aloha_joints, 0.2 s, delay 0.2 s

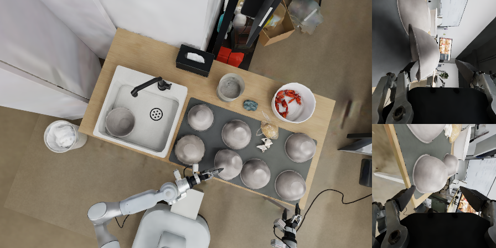R joints -106 25 69 115 -18 -14 -32, 492 -504 108, 83 -11 -54, 54 -6 84, 101. L joints 20 -50 33 -103 -143 -5 -6, 573 -82 136, 63 -77 -11, 7 -8 99, 82. Camera 649 139 1324, 8 2 -100, 29 -96 1
[0.353, -0.870, 0.585, -1.800, -2.491, -0.091, -0.097, 0.81, -1.857, 0.433, 1.204, 2.006, -0.321, -0.242, -0.560, 1.00]

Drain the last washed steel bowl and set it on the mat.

[0.275, -0.888, 0.575, -1.833, -2.536, -0.122, -0.426, 1.00, -1.857, 0.433, 1.204, 2.006, -0.321, -0.242, -0.560, 1.00]
